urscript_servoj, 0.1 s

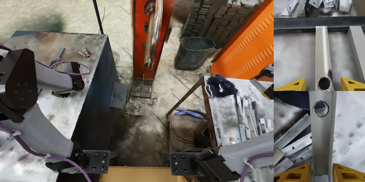R joints -51 120 105 -73 -8 -87, 273 -535 102, 13 7 -99, 59 -81 2, 19. L joints 13 114 45 12 -57 -52, 323 442 12, 11 88 -46, 99 -12 0, 31. Camera 48 7 539, 45 2 -89, 2 -100 -1
servoj([-0.8975, 2.0912, 1.8243, -1.2765, -0.1420, -1.5229]) # right
rq_move(203) # right
servoj([0.2197, 1.9973, 0.7906, 0.2103, -0.9933, -0.9142]) # left
rq_move(170) # left

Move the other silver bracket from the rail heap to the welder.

servoj([-0.8394, 1.9564, 1.6919, -1.2196, -0.2138, -1.4636]) # right
rq_move(223) # right
servoj([0.2184, 1.9991, 0.8007, 0.1998, -1.0112, -0.9241]) # left
rq_move(168) # left
